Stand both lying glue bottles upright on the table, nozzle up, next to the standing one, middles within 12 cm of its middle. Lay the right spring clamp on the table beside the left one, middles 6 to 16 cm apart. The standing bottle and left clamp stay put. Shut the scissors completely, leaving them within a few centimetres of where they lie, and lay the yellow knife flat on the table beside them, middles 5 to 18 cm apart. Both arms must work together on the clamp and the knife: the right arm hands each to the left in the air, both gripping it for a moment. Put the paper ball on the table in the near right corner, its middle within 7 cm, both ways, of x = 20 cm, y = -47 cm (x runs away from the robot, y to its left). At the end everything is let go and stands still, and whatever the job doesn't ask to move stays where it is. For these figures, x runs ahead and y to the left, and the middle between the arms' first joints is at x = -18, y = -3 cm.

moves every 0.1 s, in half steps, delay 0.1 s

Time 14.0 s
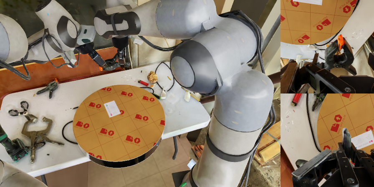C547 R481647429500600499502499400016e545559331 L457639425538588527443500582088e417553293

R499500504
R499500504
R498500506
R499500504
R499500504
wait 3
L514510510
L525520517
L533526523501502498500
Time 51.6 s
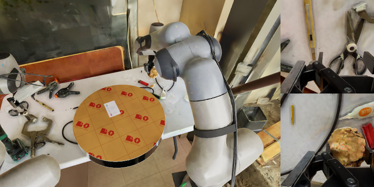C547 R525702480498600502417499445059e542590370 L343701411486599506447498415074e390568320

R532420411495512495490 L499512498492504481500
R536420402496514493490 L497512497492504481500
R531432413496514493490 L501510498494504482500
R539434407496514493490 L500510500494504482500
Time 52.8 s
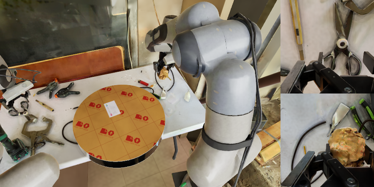C547 R539684454498600499409497459059e552566348 L335704408497600497446496416074e383573323

R555492409502516494490 L509508504497504481500
R563498403502518494490 L509508504497504479500
R554496415502514494490 L513506506499504481500
R554500415501514496490 L511506505499504481500
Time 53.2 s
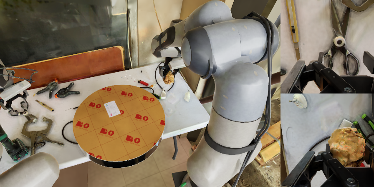C547 R547685445498600499406498465059e556561341 L332704408500600495446496416074e381574323

R554504415501514496490 L512506503499504481500
R561510411501516496490 L512506503497504479500
R551506423501514496490 L513506506499504481500
R552508421501514496490 L513506506499502481500
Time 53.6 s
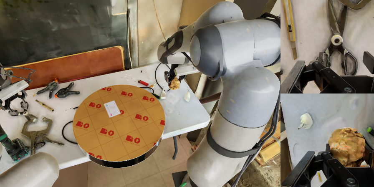C547 R554688436499600499404498471059e560558336 L330705407502600493446495416074e380576324

R554510419503514497490 L513508507499502479500
R560516414503516497490 L513506506499504479500
R549510426503514497490 L515506506501504480500
R549510424501514498490 L519504507501504482500
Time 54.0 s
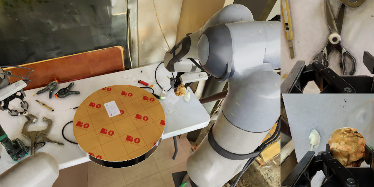C547 R562692427499600499403499477059e563557333 L329706407504600491446495416074e378577325

R550512422501514498490 L523502508502504484500
R555516417502516499490 L525500509502504484500
R544510429502512499490 L527500509502504484500
R544514427502512499490 L525500507502502484500
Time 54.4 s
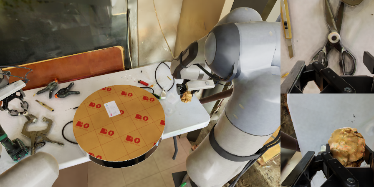C547 R571697419500600499401500483059e566556330 L328706407506599491446496416074e377578325

R543516424502512501490 L519500505504502486500
R545520423502514501490 L512502503502502492500
R537514431502512501490 L506502502
R523522446502508501490
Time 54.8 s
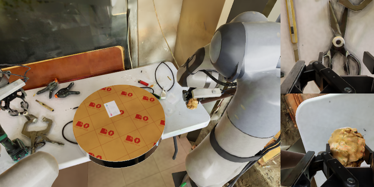C547 R579702411500600499401500490059e568555329 L331706408511599492445500417074e376579325

R508524461
R502528469
R500530475
R501532480
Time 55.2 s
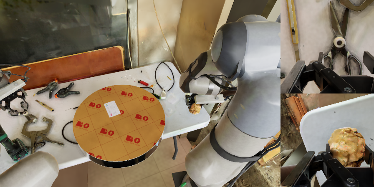C547 R581705406500600500400500493059e569555329 L331706408512599492444500417074e376579325

R503530482500502500490
R500522485
R495520488
R490518489
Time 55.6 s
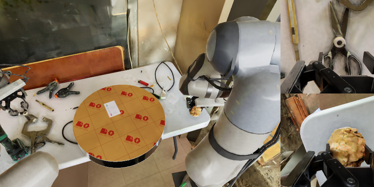C547 R583709405500600500400500494059e568556332 L331706408512599492444500417074e376579325

R490518489
R490518489
R492518490
R494512490
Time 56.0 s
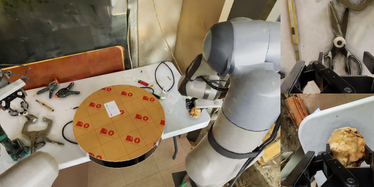C547 R582711405500600500400500494059e566557334 L331706408512599492444500417074e376579325

R494508490
R494504492
R494500492
R493500494
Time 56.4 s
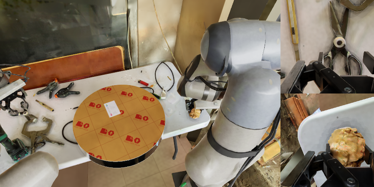C547 R582713405500600500400500494059e566558336 L331706408512599492444500417074e376579325

R493500494
R493500494
R496500493
R498500493
R497498495
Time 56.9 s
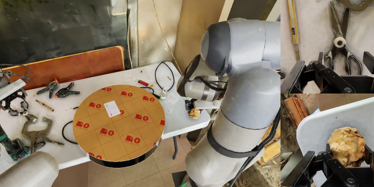C547 R582713404500600500400500494059e566558336 L332706408512599492444500417074e376579325

R499498498
R498496499
R498496499
R498496499
R498496499
R498496499
R498496499
R498496499
R498496499
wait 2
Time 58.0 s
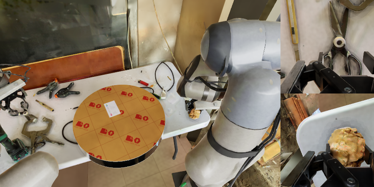C547 R582713404500600500400500494059e566558335 L331706408512599492444500417074e376579325

hold
hold
hold
hold
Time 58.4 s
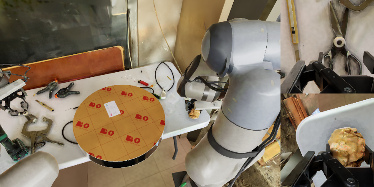C547 R582713404500600500400500494059e566557335 L331706408512599492444500417074e376579325

hold
R500500500498500499530 L501524498
R500498500498500499530 L501546498500498500500
R500494500498500499530 L501556498
R500490500498498499523 L499564504
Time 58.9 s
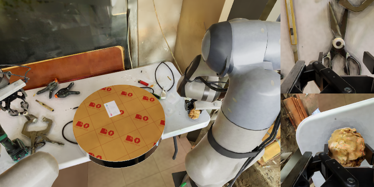C547 R582713404500600500400500494072e566557335 L332707407512599491445499417074e376579325

R500462500498498499510 L498560508
R502434499 L497554510
R491410504498494499465 L495542511
R477396508500490500465 L495532511
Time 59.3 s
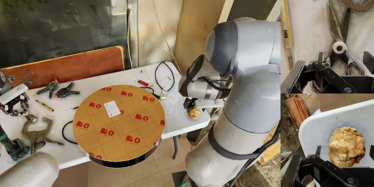C547 R582709404500600499400500491088e568556331 L332714406512599491445499416074e375582327

R475418508502492501466 L493522511
R468428512500484500482 L493518513
R463440515499476498500 L493516513
R455454521497466495500 L493516513502500501479
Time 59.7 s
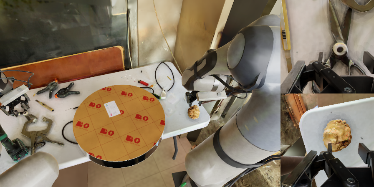C547 R578696405498600501401498484053e574553318 L332715406512599491445499416074e374583328

R449460530499458496500 L493516511502500501479
R449470536499454496500 L494512509502500501480
R453476537499452496500 L494508507500500500494
R454482540499454496500 L492502506
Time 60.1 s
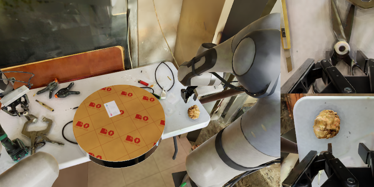C547 R571690408498600502406498465053e575553314 L332717407512599492446500416053e374584328

R456488542499454498500 L490498508
R455494544499454498500 L488496507
R457500546498454499500 L486496505
R458508551497456497500 L487496503
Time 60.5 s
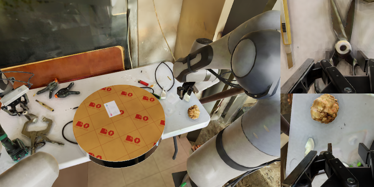C547 R564686413497600504418499443053e574553315 L330718409512599493446501416053e373585329

R461514554497456497500 L487496501
R462520556497456497500 L490496497496502499460
R463522554497458497500 L493496496496502499460
R473522547497468495500 L495496495496502499460
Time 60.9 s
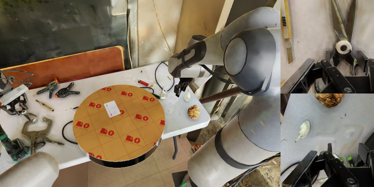C547 R558686418494600504433499426053e571553319 L329718411512599494446501416045e372586330

R474520543497474495500 L500496494496504499462
R478520538497476497500 L502498492496504499469
R478518536499478498500 L503498490496504499469
R481518534499480498500 L503498490496504499469
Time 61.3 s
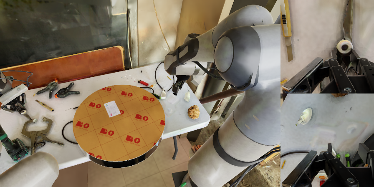C547 R555687422494600504445500417053e568554323 L328718411512599494446501416031e372587330

R479518532499482498500 L502498492
R479518532497484497500 L500498494
R479518532497484497500 L499498496
R482518530497486497500
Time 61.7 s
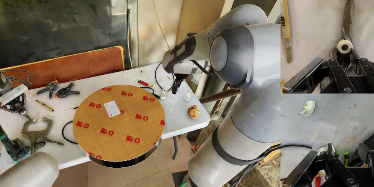C547 R553687424493600505453501412053e566554325 L328717410512599492446500416031e372587330

R485518525497490497500
R489518520497494497500
R490518516
R490516514
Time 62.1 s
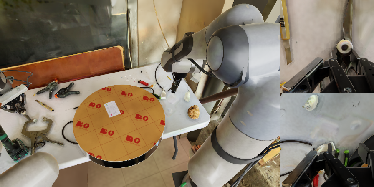C547 R552687426493600505457501410053e565555327 L328717410512599492445500416031e372587330

R490516514
R493516513
R495512511
R500508506
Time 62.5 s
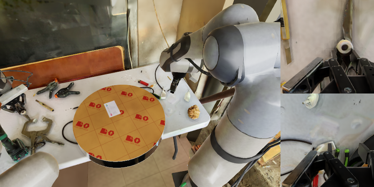C547 R551688427493600504458501409053e564555328 L328717410512599492445500417031e372587330

hold
R502498499
R501494496
R501494496
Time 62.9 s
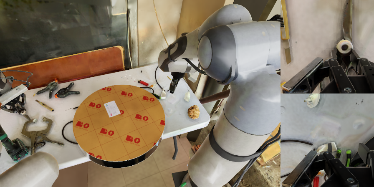C547 R551690428495600503458500409053e562556331 L328717410512599492445500417031e372587330

R502494494
R502494494
R502494494
R502494494
R499494496
R499494496
R500496494
R500500494
R502502494
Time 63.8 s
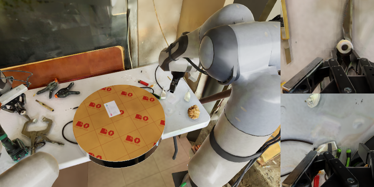C547 R551689428494600503458500409053e562556330 L328717410512599492445500417031e372587330

R501502496
hold
hold
hold
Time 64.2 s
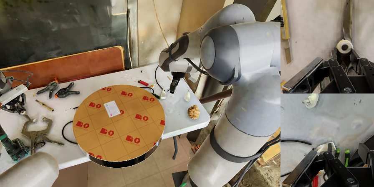C547 R551689427494600503458500409053e563556330 L328717410512599492445500417031e372587330

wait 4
R501500504e497502503
R500502506499492498500e496502509
R501504511497482495500e490506516
R498508516496470493500e485510525
R498512522492458490500e480514538
R497520528487448486500e474520553
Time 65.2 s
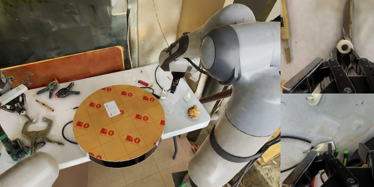C547 R551688428494600502467500406053e563556330 L328717410512599492445500417031e372587330

R501530535483438485500e469528568
R500542539481430485500e468536583
R499552541479424486500e471542594
R496558540476420488500e476548599
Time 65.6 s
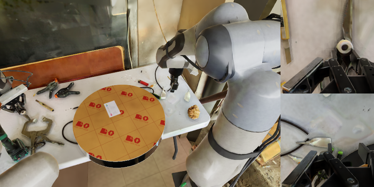C547 R549689430498600496498496400053e561558335 L328717410512599492445500417031e372587330

R492560539473416493500e485554604
R488560538469414498500e493558606
R486560538470412503500e503562604
R486558538469414508500e512566603
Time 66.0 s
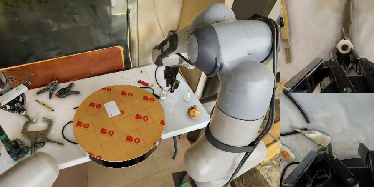C547 R547695433503599486541486410053e559563345 L328717410512599492445500417031e372587330

R482556537470416513500e521568599
R482550537471418517500e531570595
R482546539474422522500e537570588
R482540537477428525500e543570582
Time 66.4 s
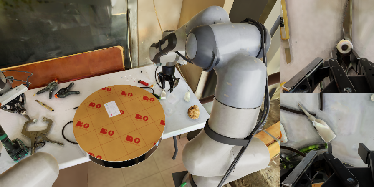C547 R544700437505597475576481439053e562569355 L328717410512599492445500417031e372587330

R484534537478434527500e547568574
R486526536481440526500e547566566
R491522535485448527500e546562560
R491518533488456524500e544558551
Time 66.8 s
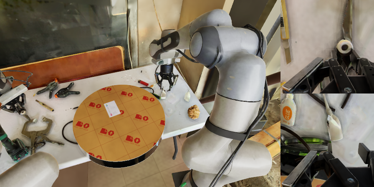C547 R542702441502595468595489470053e567576363 L328717410512599492445500417031e372587330

R495516528488464522500e540552544
R496514522490472516500e533546538
R497514518493480513500e525540531
R496516514494488507500e518532525
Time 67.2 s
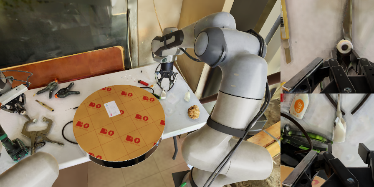C547 R542702444498594465599498489053e572580367 L328717410512599492445500416031e372587330

R498518508495494503500
R499518504494498500500
R499516504
R499516504
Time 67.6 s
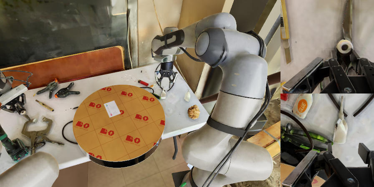C547 R542702445497593464600500492053e573581368 L328717410512599492445500416031e372587330

R498516506
R499514504
R499508502
hold
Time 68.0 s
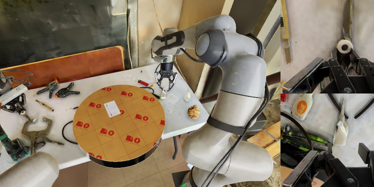C547 R542704445497592462600501493053e574584370 L328717410512599492445500417031e372587330

R498496499
R499492498
R499494498
R501496496
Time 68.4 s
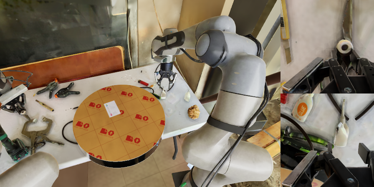C547 R541704446496592462600501492053e574585371 L328717410512599492445500417031e372587330

R503496497
R503496497
R503496497
R503496497
R503496497
R503498497
R503498495
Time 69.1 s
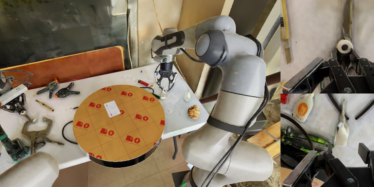C547 R541704446497592462600500492053e574584371 L328717410512599492445500416031e372587330

R503500495
R503502495
R503502497
hold
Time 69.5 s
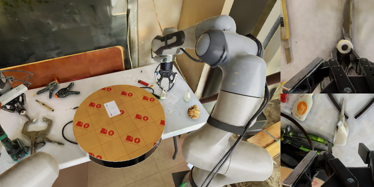C547 R541704445497592462600500492053e574584370 L328717410512599492445500416031e372587330

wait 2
R497502503
R497502503
R497524503 L502498499
R497546503502502501500 L502496499
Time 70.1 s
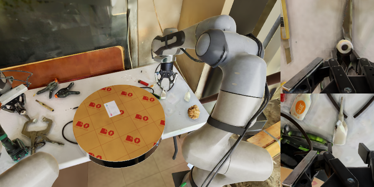C547 R542704445497592462600500492053e574584370 L328717410512599492445500416031e372587330

R497564503 L502494499
R497574505e527546530 L501492498
R494568507e533550531 L501490498500500500526
R490560508 L501490498500500500526
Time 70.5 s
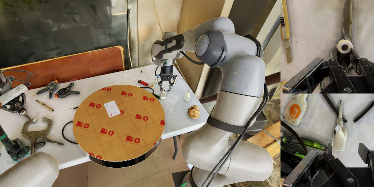C547 R543710444499593463600498493053e574585371 L328717410512599492445500417031e372587330

R489542511498504506500 L503488497500500500526
R491528512500504506500 L503486497500500500519
R490516514500504506500e536532514 L507460498498500499507
R490510516500504506500e538532512 L511434499
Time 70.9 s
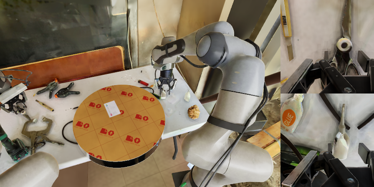C547 R543716443500593462600497493053e577589373 L328715411511599493445500416057e373586329

R488510513500504506500 L511438497
R491510510498504506500 L519428507
R493510511498504506500 L526432513
R491510510497504505500e534532513 L531438516
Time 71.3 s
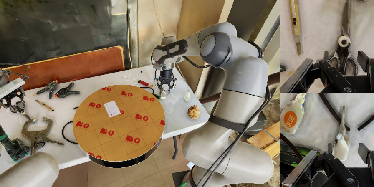C547 R543716444499593463600498492053e580590374 L329706412511599493445500417057e375582327

R491508510498504506500e536532514 L530446518
R494506509497504503500 L522464512
R498506506 L518470511
L514476510
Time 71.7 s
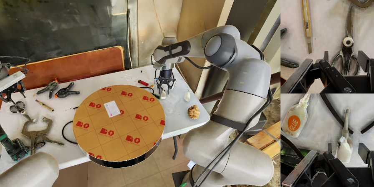C547 R542717445496593463600500490053e584593375 L332697415512599493444501417057e378578326

Re514510502 L514478510
R497494497e515506500 L512480509
R497494495 L512482509
R501496496 L512482509
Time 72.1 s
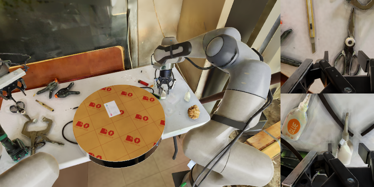C547 R541717446497593462600500490053e585595376 L334694416512599493444501417057e379577326

R505500497 L512482509
R505502495 L512482509
R501502496500498500460e515506500 L509486506
R499502496500498500460e515506500 L507492504
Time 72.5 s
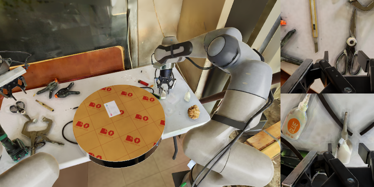C547 R542717446497593462600499490053e586596376 L335692417512599493444501417057e380577326

R497502495499500502460 L504496501
R499502496499500502464 L504498499
R501502496500500500469 L504498499
R501502496500500500470 L504498499
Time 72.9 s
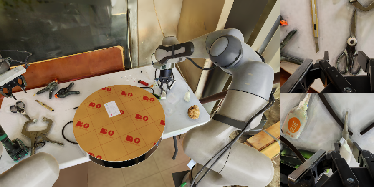C547 R542716446496593462600500490031e588597376 L335691417512599493444501417057e380577326

R499502496500500500470
R499502496
hold
L496502499
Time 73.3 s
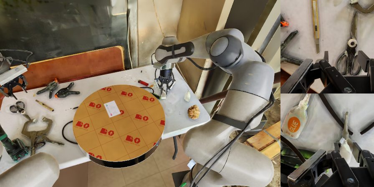C547 R541717446496593462600500491031e588597375 L336691418512599492445500417057e381577326

L496502499
hold
hold
hold
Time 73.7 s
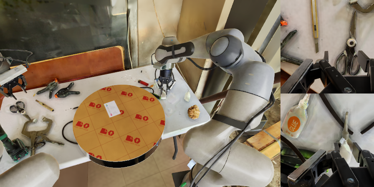C547 R541717445496592462600500490031e588596375 L336691417512599491445499416057e381577326

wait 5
R500482500513500499490
R499460502523500498490
R501436502538500496490
R506412502548500492490
R516404500550506484490
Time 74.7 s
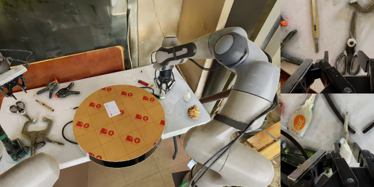C547 R540715446495596473599502490031e589591371 L336691417512599491445499416057e381577326

R525406500549512478490
R535424501543520470490
R542440505538526467490
R546456512532532465490
